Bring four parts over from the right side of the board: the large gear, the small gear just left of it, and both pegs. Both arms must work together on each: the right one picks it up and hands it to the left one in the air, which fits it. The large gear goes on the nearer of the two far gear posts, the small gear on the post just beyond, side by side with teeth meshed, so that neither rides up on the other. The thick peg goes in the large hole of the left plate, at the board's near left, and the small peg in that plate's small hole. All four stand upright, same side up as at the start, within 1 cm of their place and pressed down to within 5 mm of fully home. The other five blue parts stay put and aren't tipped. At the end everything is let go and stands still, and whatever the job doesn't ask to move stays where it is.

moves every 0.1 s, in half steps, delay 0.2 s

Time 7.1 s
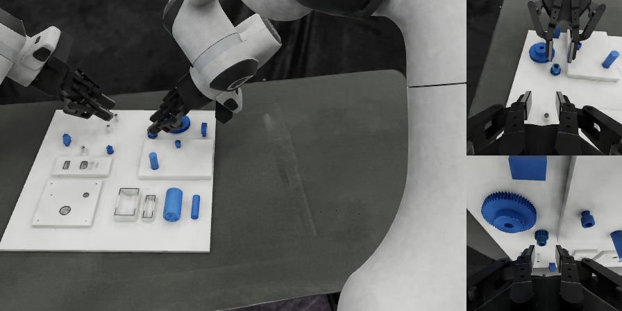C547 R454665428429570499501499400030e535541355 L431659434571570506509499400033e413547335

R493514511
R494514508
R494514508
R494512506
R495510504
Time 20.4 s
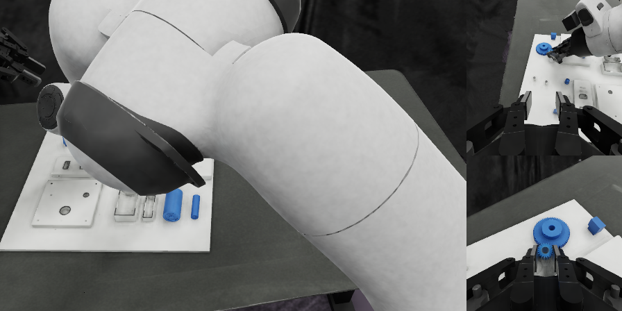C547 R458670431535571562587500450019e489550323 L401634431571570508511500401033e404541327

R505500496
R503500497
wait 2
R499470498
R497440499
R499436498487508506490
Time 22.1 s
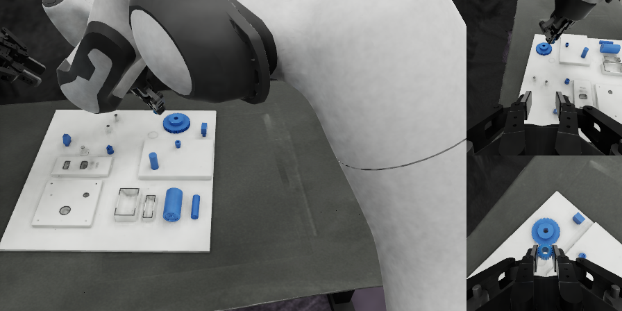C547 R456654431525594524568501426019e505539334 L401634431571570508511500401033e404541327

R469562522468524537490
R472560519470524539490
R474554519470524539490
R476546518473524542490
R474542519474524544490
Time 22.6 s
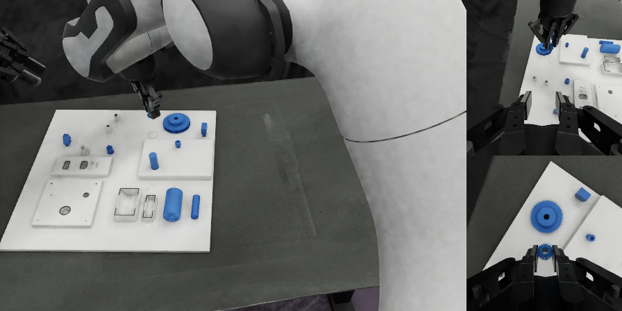C547 R454659432506600504553500415019e511542342 L401634431571570508511500401033e404541327

R476538518475516548490
R477538520476508551490
R477536522479502553490
R481536521479500555490
R481534521479502555490
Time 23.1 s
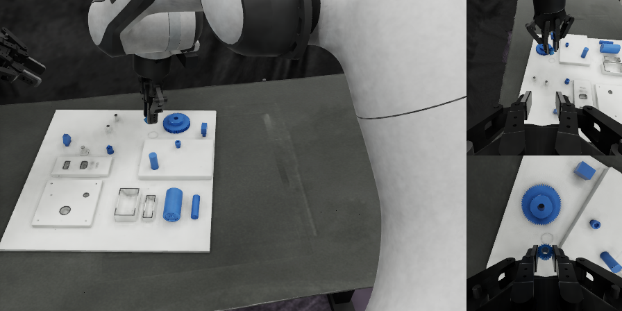C547 R452662431480597487544497410019e519544350 L401634431571570508511500401033e404541327

R481532521478502555490
R481530519478502555490
R481526519476500558490
R480524523479502553490
R481522525483502547490
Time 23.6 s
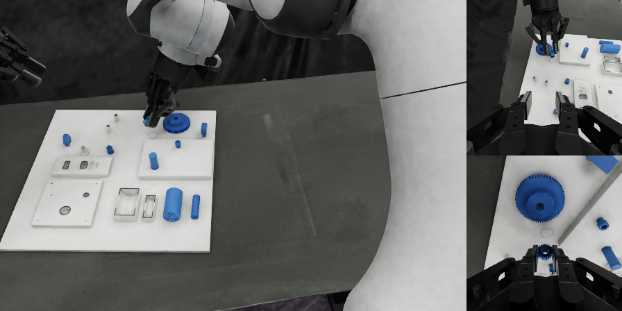C547 R452664430451583473544497410019e530549358 L401634431571570508511500401033e404541327

R479522527490502535490
R479522526495502525490
R477518526499502517490
R478514524500504515490
R480514523500504515490
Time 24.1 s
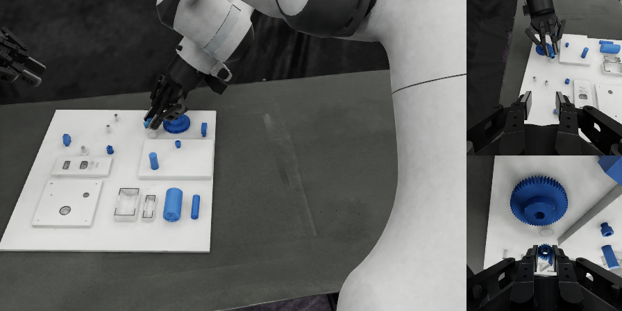C547 R452666431441574468545497411019e535553362 L401634431571570508511500401033e404541327

R484514524500504513490
R486516523500504513490
R490518522501502510490
R495516518500502506490
R499510511
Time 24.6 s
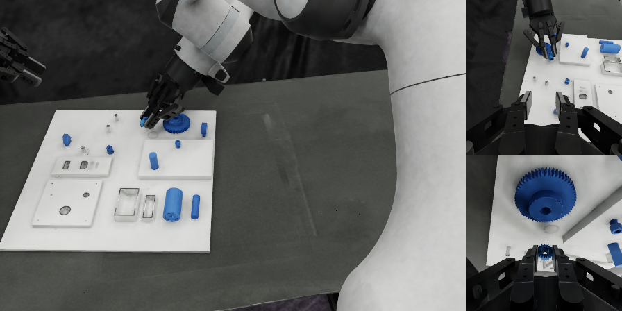C547 R449667433437571469544499410019e535556363 L401634431571570508511500401033e404541327

R502502506
R503494501
R501492497
R501492496
R503496495
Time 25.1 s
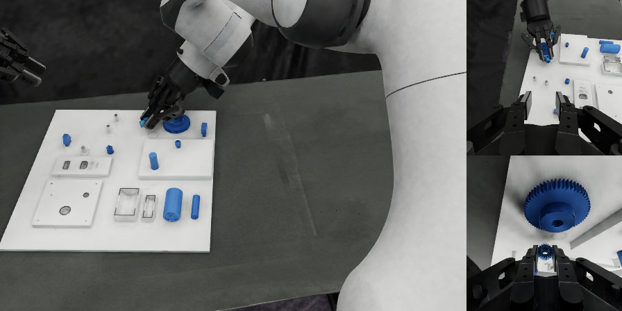C547 R449668434436570469543500410019e535558365 L401634431571570508511500401033e404541327

R502496493
R503496495
R503496495
R503496495
R503496495
R503498495
R502500493
R502502493
R503502495
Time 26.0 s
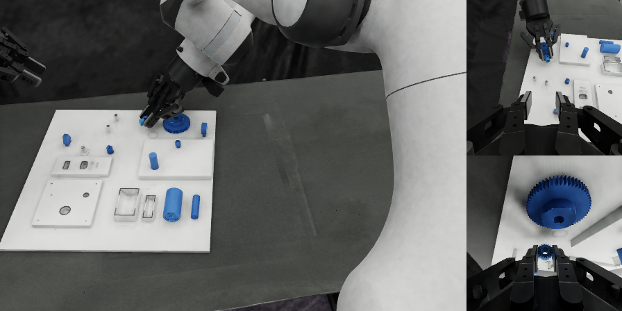C547 R449667434436570469543500410019e535558365 L401634431571570508511500401033e404541327

hold
hold
hold
hold
hold
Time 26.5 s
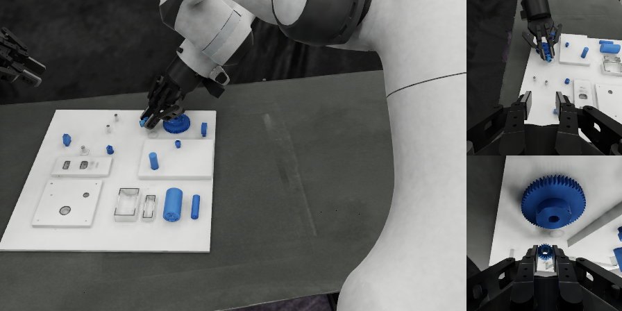C547 R450667433437571469544499410019e535557364 L401634431571570508511500401033e404541327

hold
R499506503
R499512503
R497516503
R497520503
R495520506
R495520506
R494520506
R494520508
R494520508
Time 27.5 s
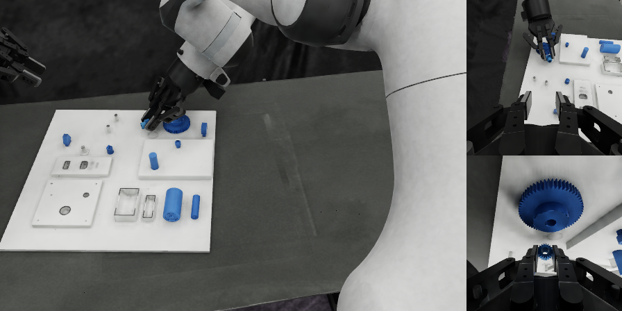C547 R450668433437571469544499410019e535557364 L401634431571570508511500401033e404541327

R494518508
R492518509
R492518509
R492516509
R492510509
R492504509
R494498508
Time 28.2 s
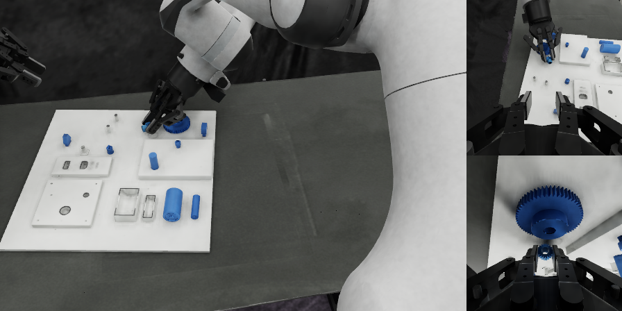C547 R450671433437571469543498410019e534559365 L401634431571570508511500401033e404541327

R495498504
R496498501
hold
hold
hold
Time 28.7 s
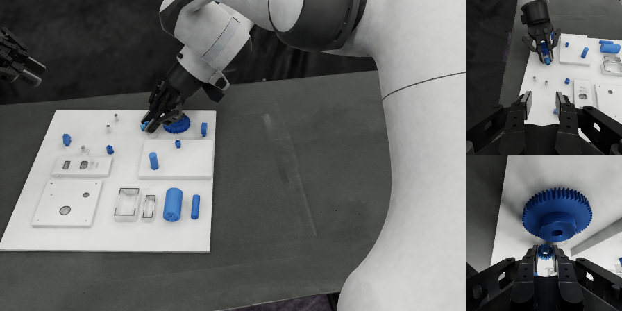C547 R449671434437571469543499410019e534560365 L401634431571570508511500401033e404541327

R503498497
R504498499
R504498499
R504498499
R504498499
R504498499
R504498499498500501514 L483490499
R503498497498500501512 L465480496
R501498497498500501512 L439474494
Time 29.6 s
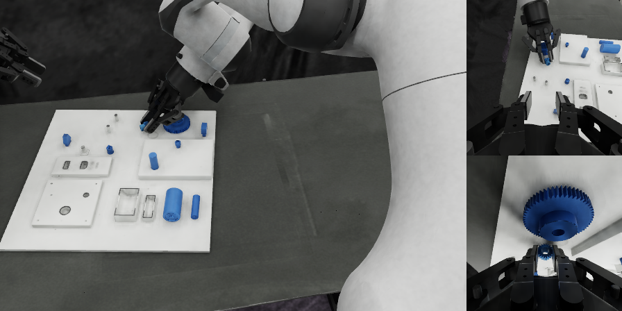C547 R449671434437571469543500410019e534560365 L400634431571570508511500401033e403541327

R501498497498500501505 L417470490
L423476489
R504484501 L414484487
R512470505 L410494486
R513468507 L425498488496504499500
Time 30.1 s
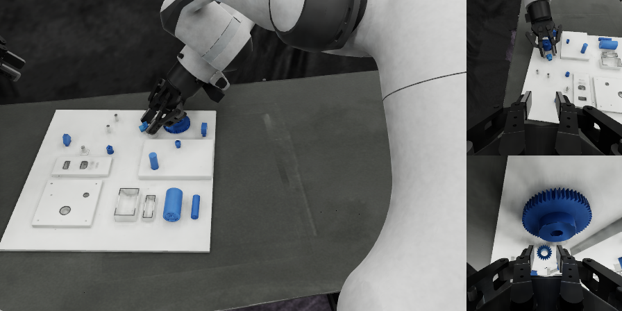C547 R449671434436570469543499410032e535560365 L389629430571570510513502401033e400542326

R519456509 L428504491496504499500
R523448507 L432510492496506501500
R515452502 L445516492496506501500
R510460497 L456522493496506501500
R499472490504500486500 L475522493
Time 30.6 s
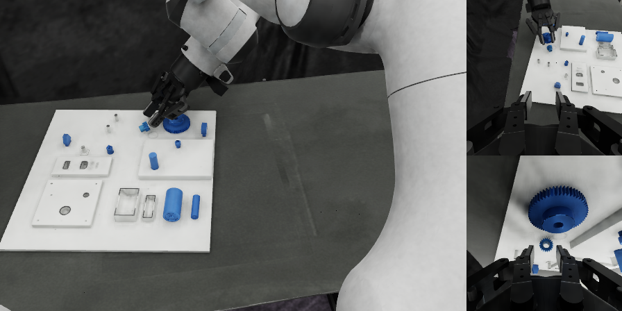C547 R452665436435569469543500410032e536558365 L376630429571570510512501401033e394548327

R493480483507500477500 L487520493
R487486479513500462500 L493510492
R486490477520502450500 L493502492
R485492478526502444500 L494496494
R485490478530504440500 L492494494
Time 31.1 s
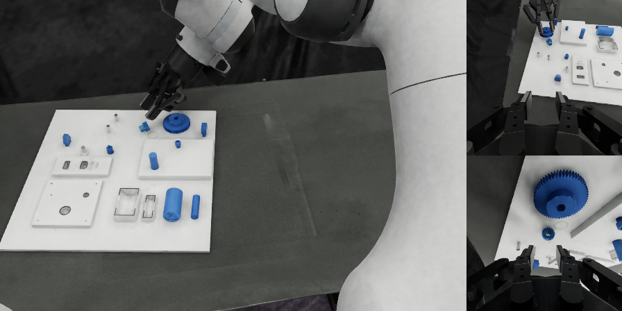C547 R449662436442576471545499410032e532554362 L374634429571569509512501401033e392552329

R487490479530504440500 L494494494
R492492482530504442500 L493496492
R495492485531504444500 L494496494
R497494490531504444500 L497496497
R500494494531504446500
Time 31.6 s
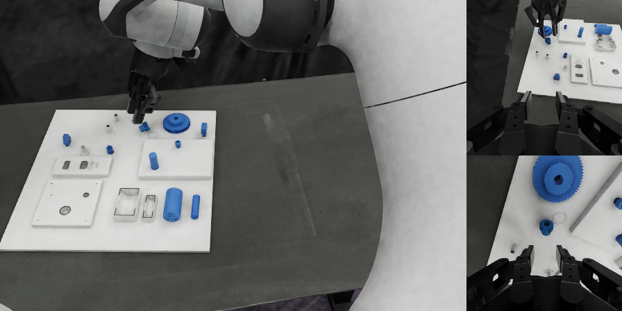C547 R443662431474595484546498411032e518549352 L374634428570571507510500400033e392552329

R497494499532504448500
R497492503532504448500
R495490506530504449500
R495492510530504449500
R492498515532502448500
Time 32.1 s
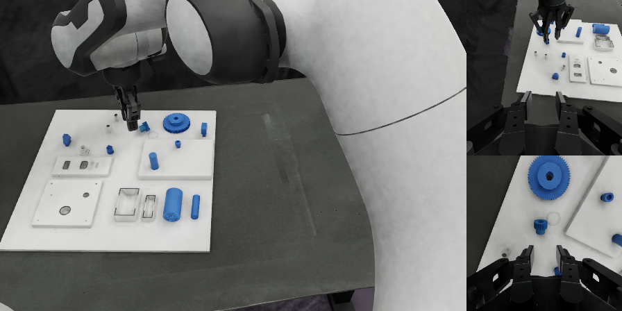C547 R441663427506600500546497411032e505550344 L373634428571570507510500400033e391552329

R491506519534502447500
R490508522534502447500
R491508526534502449500
R492506528536500449500
R493502530537500451500
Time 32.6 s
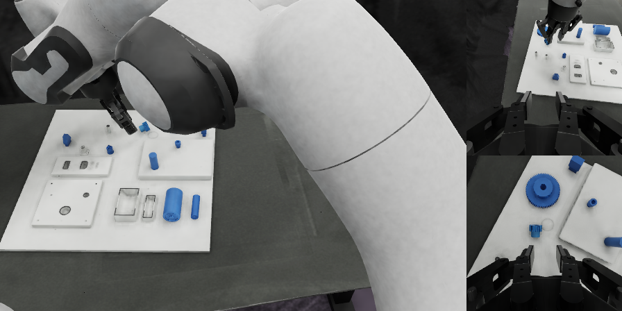C547 R441664426534593512545495411032e496556338 L374634428571570507510500401033e391552329

R493500530539500450500
R493496530536498455500
R491494530534498462500
R490492528526498475500
R490490528520500485500
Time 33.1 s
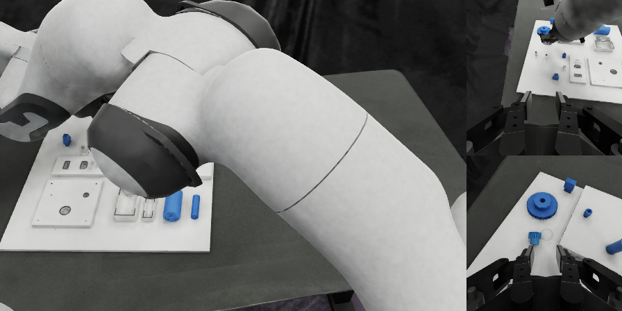C547 R443666427559577525545494411032e487570335 L374634428571570507510500401033e391552329

R492484528517500493500
R493480525516500497500
R492478521514500498500
R493478519514500498500
R493480517514500498500
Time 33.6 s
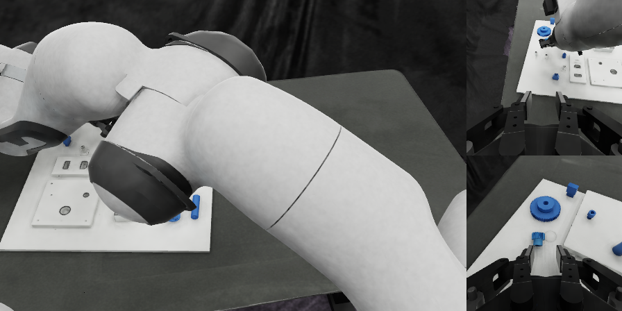C547 R442668428563573527545495411032e485578335 L374634428571570507510500401033e391552329

R495482516514500498500
R493486513511500496500
R494492506508500498500
R496498501
R498500501
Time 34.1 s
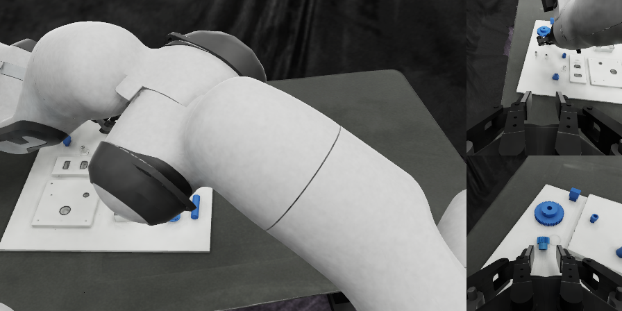C547 R442665430563571531545499411032e485578335 L374634428571570507510500401033e391552329

hold
hold
hold
hold
hold
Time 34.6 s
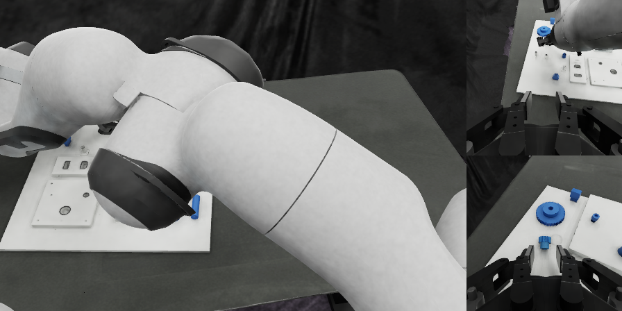C547 R441665430564570532545500411032e485579335 L374634428571570507510500401033e391552329

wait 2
R512508505
R519514509
R524516511
R527520512
R523522514499500503500
R520520510
R513516508
R511518507501500504500
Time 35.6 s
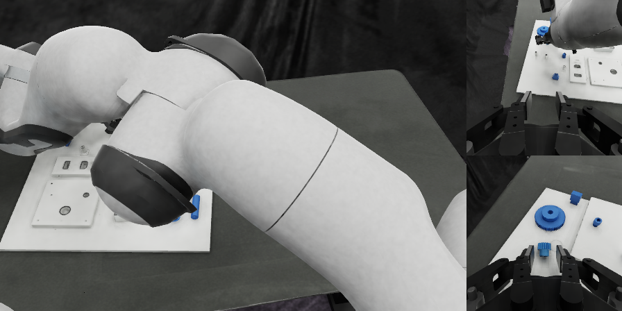C547 R445667432565570531544499410032e485579336 L374634428571570507510500401033e391552329

R511518507501502504500
R508518506
R508518506
R508518504
R504516505
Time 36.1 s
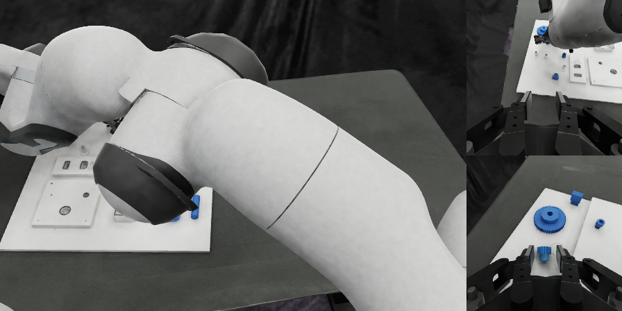C547 R447669433565570530542499409032e485579336 L374634428571570507510500401033e391552329

R503514503
R501512504
R501510504
R501510504
R501510504
R503508501
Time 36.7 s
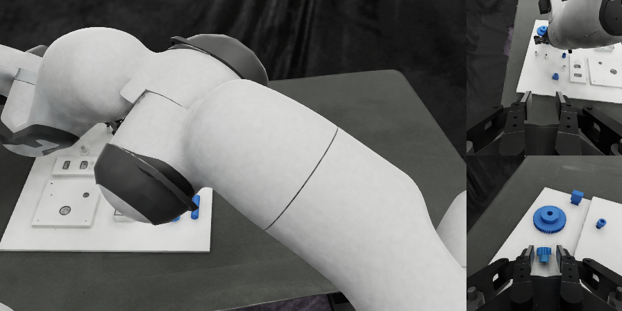C547 R447670433565570530542499409032e486580336 L374634428571570507510500401033e391552329

R504504499
hold
R501496496
R501496496
R501496496
